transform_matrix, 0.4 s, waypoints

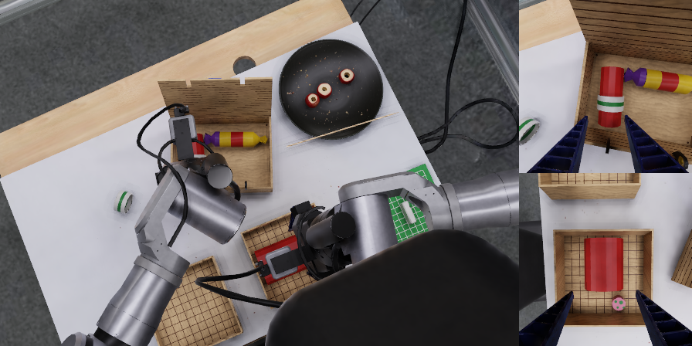R 169 -52 80, 1 34 -94, 100 -4 0, 81. L 395 61 70, 41 -4 -91, -25 -97 -7, 49. Camera 171 29 1129, 15 -7 -99, -43 -90 0
right matrix: 0.037 0.999 0.014 0.169 0.939 -0.039 0.342 -0.052 0.343 0.001 -0.939 0.080; gripper: 0.081
left matrix: 0.876 -0.249 0.413 0.395 -0.257 -0.966 -0.039 0.061 0.409 -0.072 -0.910 0.070; gripper: 0.049

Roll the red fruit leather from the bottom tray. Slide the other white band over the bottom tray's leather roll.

right matrix: 0.044 0.999 0.021 0.170 0.939 -0.048 0.339 -0.043 0.340 0.005 -0.940 0.072; gripper: 0.082
left matrix: 0.882 0.169 0.440 0.398 0.128 -0.984 0.123 0.119 0.453 -0.053 -0.890 0.083; gripper: 0.053
